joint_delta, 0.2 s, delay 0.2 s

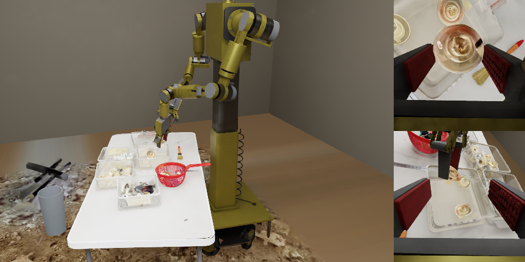R joints -100 62 -157 95 -47 -14 -149, 351 -82 210, 46 70 -55, 89 -32 34, 67. L joints -108 -94 155 -66 -29 56 -12, 391 24 130, 1 -43 -90, -68 -66 31, 56. Torso joints 402. Base. Camera 670 1882 884, -24 -91 -34, -97 25 0

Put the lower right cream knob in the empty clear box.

R500500500500500500500502 L499492502532488474503495 B500500500
